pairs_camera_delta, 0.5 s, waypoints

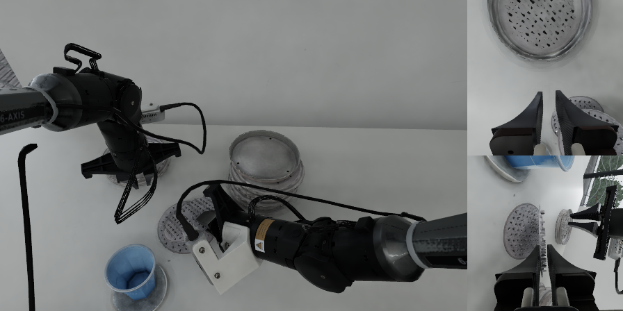R -45 112 478, -70 -1 72, -40 -82 -40, 10. L -180 48 538, -8 57 82, 93 -25 26, 16. Camera 496, 3 -70 -71

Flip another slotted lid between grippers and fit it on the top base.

R: position x=+43 y=-88 z=-51 rotation rx=+4.4 ry=-0.4 rz=+8.2 grip=-10 | L: position x=-70 y=-40 z=+37 rotation rx=+1.3 ry=+4.9 rz=+5.7 grip=+1
